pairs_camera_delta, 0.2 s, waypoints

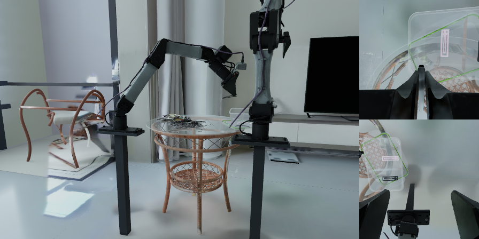R 431 -298 1112, 21 69 69, 95 1 -30, 87. L 284 -138 1240, 74 66 11, -24 42 -88, 8. Camera 252, 0 -98 -18

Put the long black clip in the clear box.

R: position x=+0 y=+0 z=+0 rotation rx=+0.0 ry=+0.1 rz=-0.1 | L: position x=+35 y=+32 z=-56 rotation rx=-1.1 ry=-1.4 rz=+1.0 grip=-5
